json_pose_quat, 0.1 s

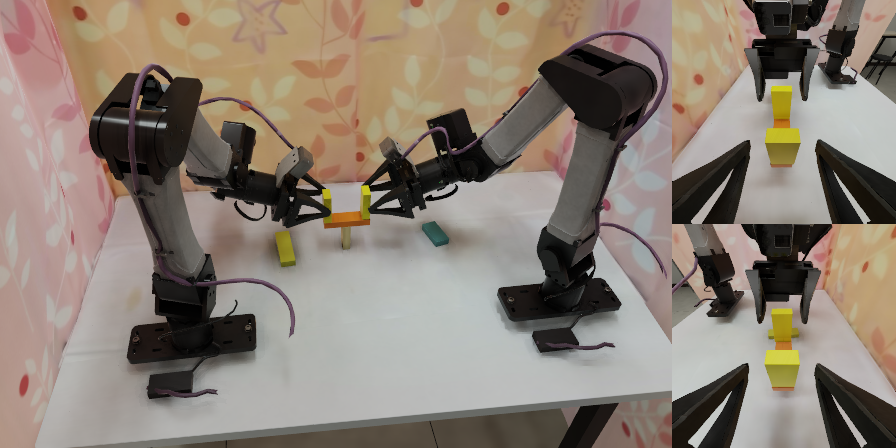R 220 -20 117, 0 94 -34, 100 -1 -2, 66. L 220 77 119, -2 -94 -34, -100 1 2, 65. Camera -571 159 731, 76 -11 -64, -14 -99 0
{"right": {"position": [0.220, -0.020, 0.117], "rotation": [0.410, -0.583, -0.574, -0.403], "gripper": 0.066}, "left": {"position": [0.220, 0.077, 0.119], "rotation": [0.416, 0.580, -0.577, 0.398], "gripper": 0.065}}

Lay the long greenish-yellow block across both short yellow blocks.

{"right": {"position": [0.222, -0.052, 0.130], "rotation": [0.381, -0.611, -0.571, -0.395]}, "left": {"position": [0.221, 0.110, 0.131], "rotation": [0.387, 0.609, -0.566, 0.398], "gripper": 0.066}}
